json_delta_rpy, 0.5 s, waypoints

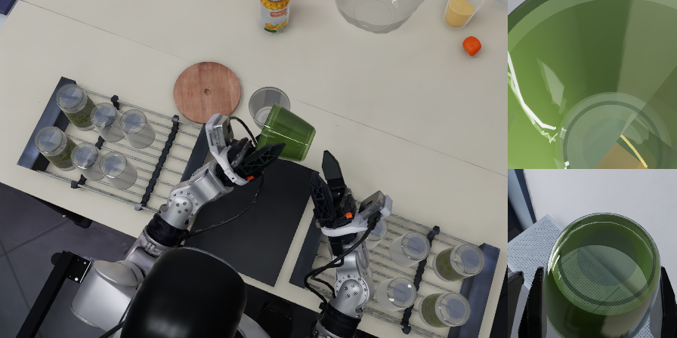R 306 -76 245, 58 57 58, 73 -4 -68, 77. L 324 -3 267, 54 -57 62, -76 -1 65, 74. Camera 41 -69 1020, 27 11 -95, 38 -93 0

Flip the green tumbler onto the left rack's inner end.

{"right": {"position": {"x": 14.3, "y": 44.7, "z": 27.6}, "rotation": {"roll": 0.3, "pitch": -0.7, "yaw": 1.1}, "grip": 0.94}, "left": {"position": {"x": -4.0, "y": -1.9, "z": 3.1}, "rotation": {"roll": -0.7, "pitch": -0.5, "yaw": -1.0}, "grip": 0.41}}
